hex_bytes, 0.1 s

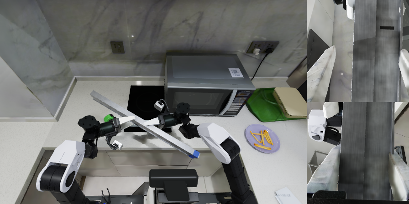R -36 619 370, -96 -4 -27, -11 95 28, 60. L -96 597 383, 93 2 35, -12 95 28, 80. Camera 885, 0 77 64, 100 0 0

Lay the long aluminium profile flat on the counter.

800800800800800800CF18008008007ED7FF80339F
